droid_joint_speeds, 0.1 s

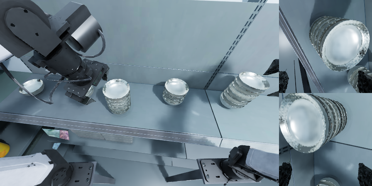R joints -34 68 77 -72 -6 66, 231 -439 250, 43 -15 -89, -89 11 -45, 80. L joints -36 73 81 -79 -5 -99, 219 171 242, 32 -13 -94, 83 -43 35, 81. Camera -35 44 527, 64 -3 -77, -3 -100 2

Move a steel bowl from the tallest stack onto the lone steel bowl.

[-0.06, 0.04, -0.02, 0.01, -0.03, 0.13, 0.15, -0.04, 0.02, -0.09, 0.07, 0.02, -0.14, 0.15]
